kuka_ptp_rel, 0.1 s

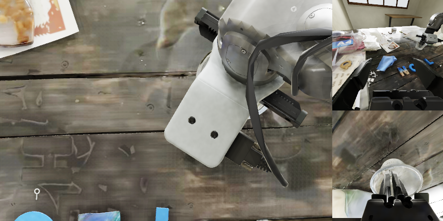R joints -84 -30 93 32 3 -14 67, 314 -60 14, 0 0 -100, 58 82 -1, 4. L joints 28 23 69 -35 -34 42 -72, 164 277 146, 89 -38 -25, -37 -92 8, 82. Camera 135 6 704, 23 0 -97, -1 -100 -1

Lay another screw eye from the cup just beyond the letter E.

R: PTP_REL {A1 -0.61, A2 -0.79, A3 -0.25, A4 -1.16, A5 0.36, A6 0.22, A7 0.64}
R: GRIP(0.0)
